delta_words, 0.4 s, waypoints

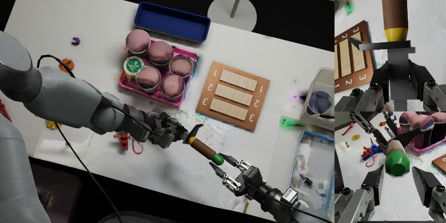R 141 1162 125, -70 37 60, 70 20 69, 40. L 45 1196 207, 66 75 -2, -47 39 -79, 24. Camera 1317, 0 97 22, 100 0 0

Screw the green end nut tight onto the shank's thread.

R right 48 up 12 near 28 tipaway 0 open 1 L right 66 down 45 near 31 tipnear 7 ccw 10 tipleft 19 close 24
